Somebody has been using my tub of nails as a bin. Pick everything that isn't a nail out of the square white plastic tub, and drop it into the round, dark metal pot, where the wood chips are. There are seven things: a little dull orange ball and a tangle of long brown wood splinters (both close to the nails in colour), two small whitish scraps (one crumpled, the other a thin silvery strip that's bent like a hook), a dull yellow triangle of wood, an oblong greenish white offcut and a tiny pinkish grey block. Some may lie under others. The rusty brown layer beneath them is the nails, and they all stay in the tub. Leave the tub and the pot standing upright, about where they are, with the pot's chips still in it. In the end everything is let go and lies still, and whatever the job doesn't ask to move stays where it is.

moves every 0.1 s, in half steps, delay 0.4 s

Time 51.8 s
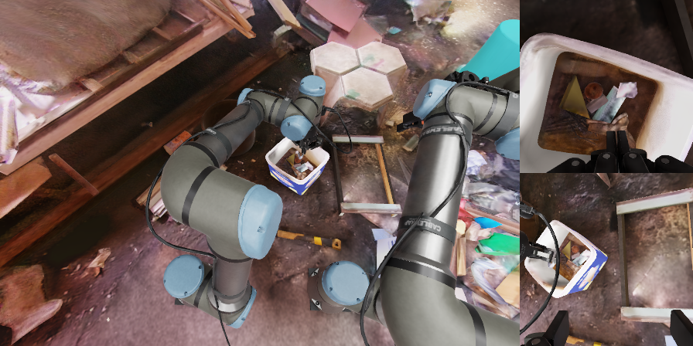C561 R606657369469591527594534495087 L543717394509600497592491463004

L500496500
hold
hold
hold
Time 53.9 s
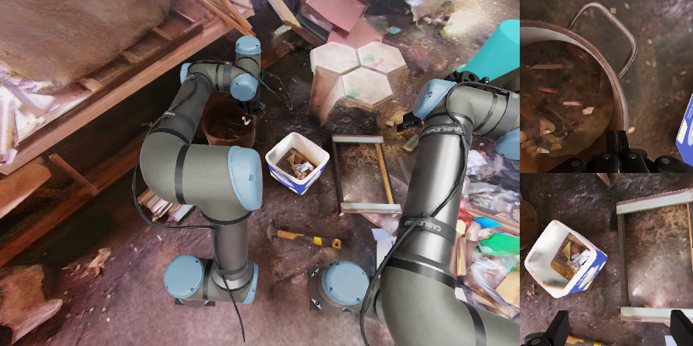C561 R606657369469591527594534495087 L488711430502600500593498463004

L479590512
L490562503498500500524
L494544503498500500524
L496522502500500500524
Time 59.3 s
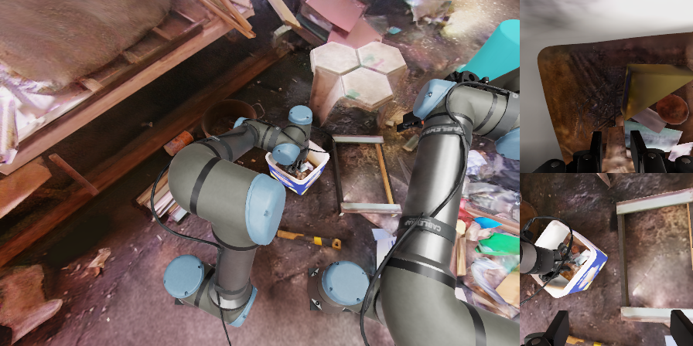C561 R606657369469591527594534495087 L538745388506600495568500573028

L500500500500500500483
L500500500500500500483
L500498500500500500483
L500492502
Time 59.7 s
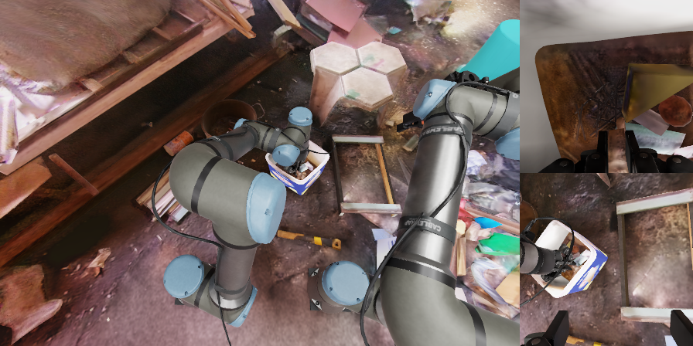C561 R606657369469591527594534495087 L538746388506600495568500573018

L500484502
L498468504
L498456504
L495438506
L495426506
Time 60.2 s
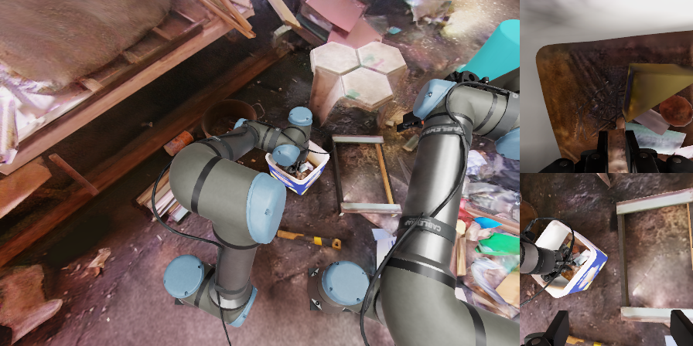C561 R606657369469591527594534495087 L538746387506600494568500573018

L493408507
L493400507
L493402507
L493410507
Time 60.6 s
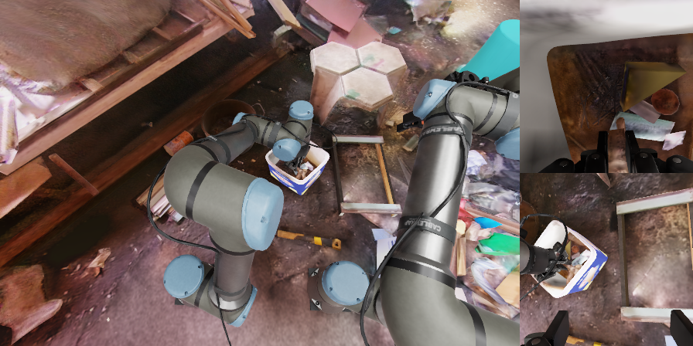C561 R606657369469591527594534495087 L537737388506600494568500573018

L493436505
L496454504
L498480502
L500488502
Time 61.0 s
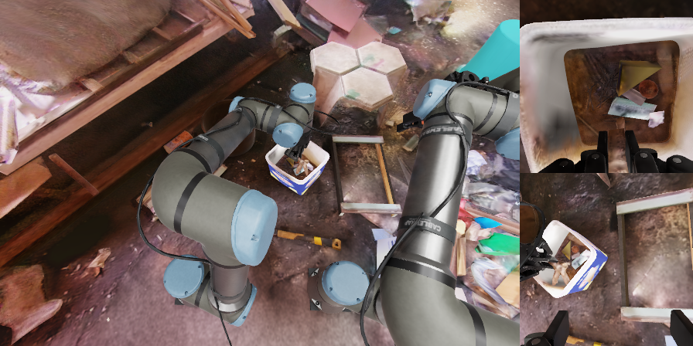C561 R606657369469591527594534495087 L536721389506600494568500573018

L500496502
L500496502
hold
hold
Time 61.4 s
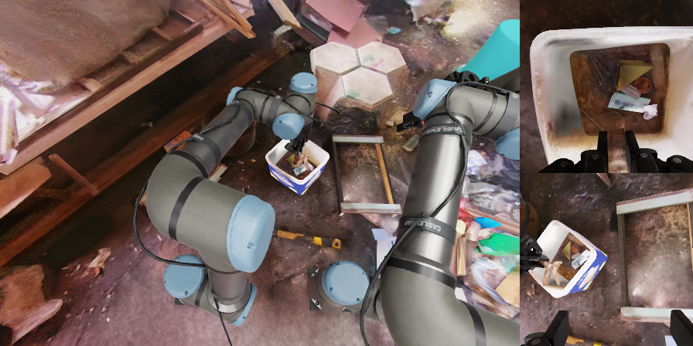C561 R606657369469591527594534495087 L536714389506600494568500573018

hold
L491488505
L485478509
L470454519
L459438528502500502490
L433420544
L418416552504500504490
L399432564
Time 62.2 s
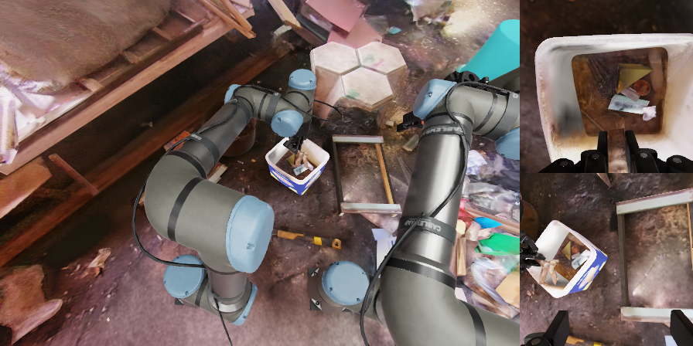C561 R606657369469591527594534495087 L534711390506600495568500573018

L392452572
L384480577502500502490
L384494577
L382504577502500504490
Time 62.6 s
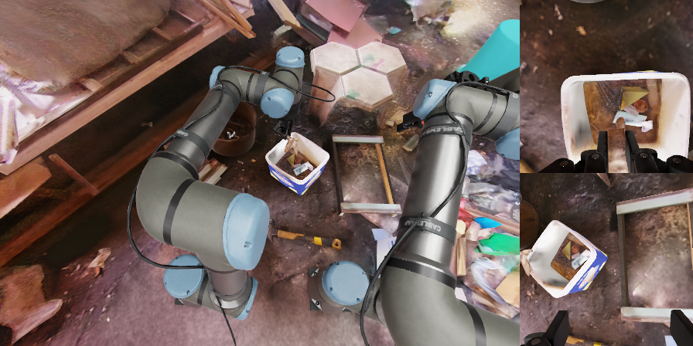C561 R606657369469591527594534495087 L521697398504600496568500573018

L382504579
L382518577502500502490
L384530575502500502490
L399564566
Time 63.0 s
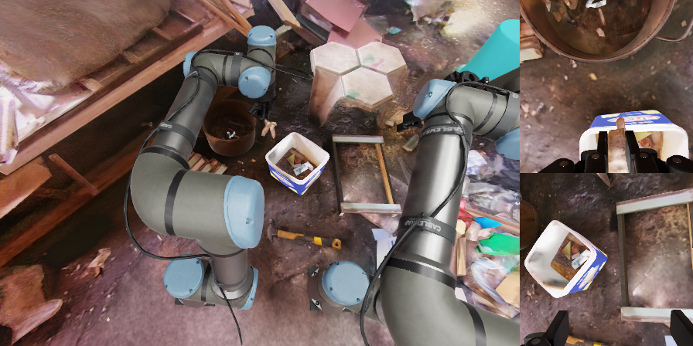C561 R606657369469591527594534495087 L501692412503600497568500573018

L414588558502500502490
L444622539
L463634524502500502490
L483636512
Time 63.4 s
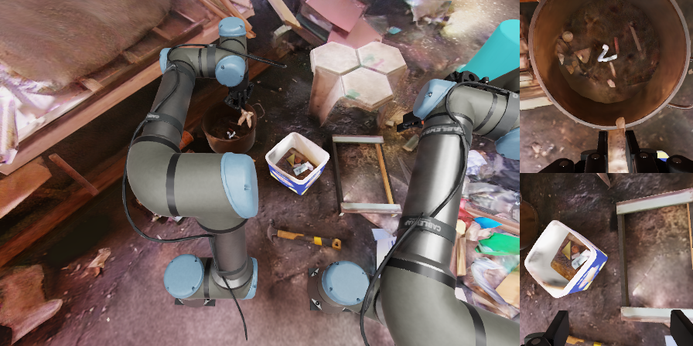C561 R606657369469591527594534495087 L479696426501600499568500573018

L485626507
L489604505
L492588503
L496560504500500502524
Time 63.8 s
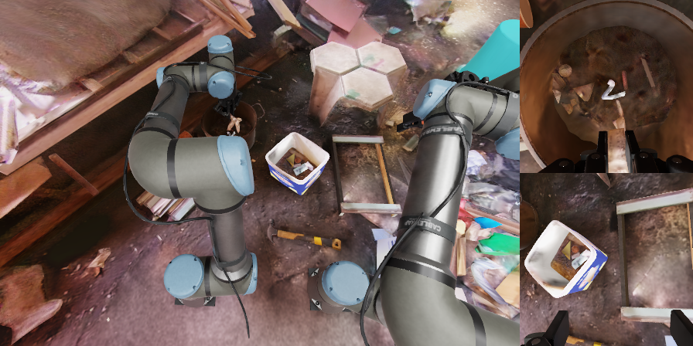C561 R606657369469591527594534495087 L469716433500600500568500573018

L498542500498500502524
L500520500498500500524
L500512498498500500515
L500504500
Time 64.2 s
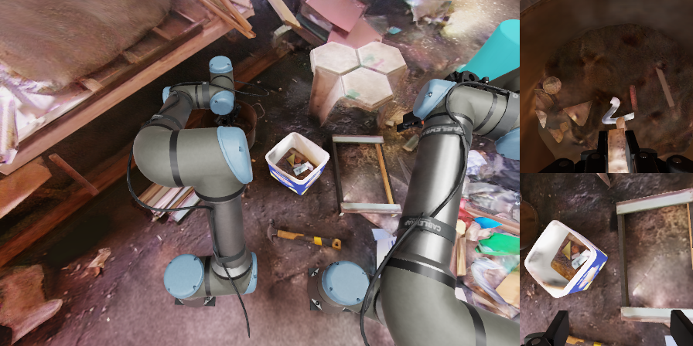C561 R606657369469591527594534495087 L467734434500600500568500573018

L500504500
L502504500
L502504498
hold
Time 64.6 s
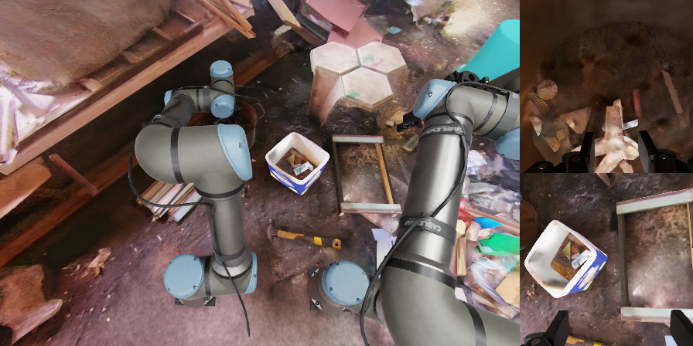C561 R606657369469591527594534495087 L467737434499600500568501573041

hold
hold
L504490498500502500500
L508476497
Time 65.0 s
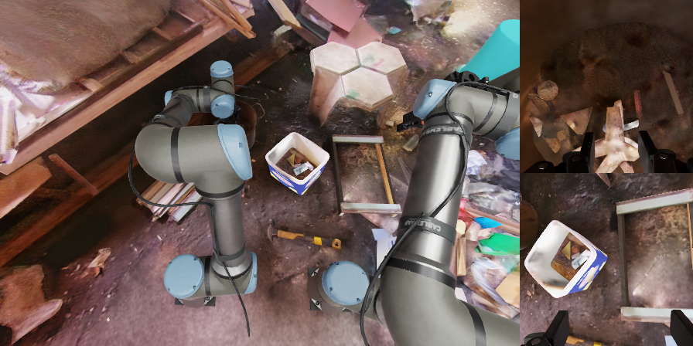C561 R606657369469591527594534495087 L467737434499600500568501573041

L517444490500510498500
L523420486500514498500
L545398474498518498500
L561390468498518500500
L587400452498520500493
L598418445498522500493
L613450435498524500490
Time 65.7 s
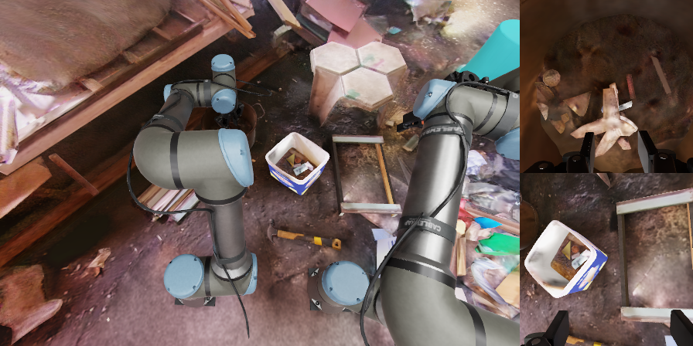C561 R606657369469591527594534495087 L470728432500600499573501569041

L617466435498524498500
L624486430498524498494
L622492430496524498500
L622502428496524500494
